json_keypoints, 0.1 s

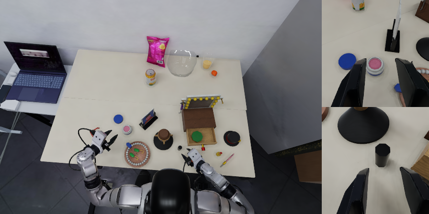R 212 -93 52, 58 59 -56, 72 -70 0, 37. L 258 282 172, 77 -48 -42, -53 -85 1, 34. Camera 56 42 1001, 40 2 -92, 7 -100 1
{"right": {"points": [143.1, -164.5, 119.0, 191.7, -73.2, 51.7, 232.7, -113.0, 51.7]}, "left": {"points": [165.2, 340.1, 221.8, 243.4, 259.1, 172.3, 272.0, 305.1, 171.8]}}

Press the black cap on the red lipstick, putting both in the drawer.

{"right": {"points": [148.0, -157.9, 113.4, 198.1, -67.6, 46.0, 238.2, -107.7, 46.0]}, "left": {"points": [165.0, 340.0, 222.7, 242.7, 258.4, 172.7, 272.3, 305.9, 172.6]}}
